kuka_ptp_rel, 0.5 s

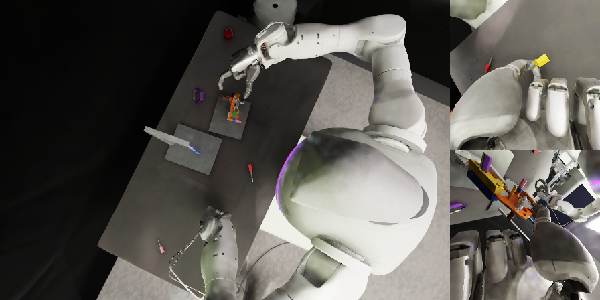R joints 54 -67 26 91 -76 15 20, 451 -189 190, -12 75 -65, -99 -6 11, 83, tips -66 -38 201, -65 -136 202, -29 -70 100, -9 -76 95, 8 -85 85. L joints 127 -49 -80 116 -45 1 -24, 269 255 47, -55 -15 -82, 75 35 -56, 1, tips -39 92 187, -39 98 186, -23 78 97, -4 79 90, 17 85 83. Camera 347 107 1089, 4 -9 -100, -90 -44 0

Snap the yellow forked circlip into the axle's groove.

R: GRIP(84.7)
L: PTP_REL {A1 -7.49, A2 3.23, A3 12.59, A4 -4.70, A5 27.69, A6 5.81, A7 0.18}
L: GRIP(0.0)
